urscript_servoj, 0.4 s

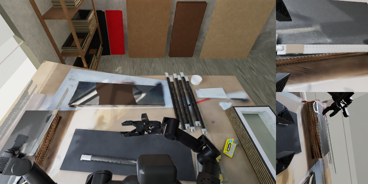R joints -55 -30 56 -117 -65 37 16, 372 190 298, 3 97 -25, 99 -6 -12, 61. L joints 5 46 68 -91 -58 32 -99, 190 816 217, 33 34 -88, -5 -93 -37, 103. Camera -45 55 1185, 65 3 -76, 5 -100 0
servoj([-0.9626, -0.5282, 0.9733, -2.0370, -1.1377, 0.6505, 0.2878]) # right
rq_move(105) # right
servoj([0.0894, 0.8018, 1.1828, -1.5864, -1.0181, 0.5667, -1.7275]) # left
rq_move(0) # left

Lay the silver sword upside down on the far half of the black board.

servoj([-0.8814, -0.3312, 0.6311, -1.9493, -1.2769, 0.8203, 0.3427]) # right
rq_move(102) # right
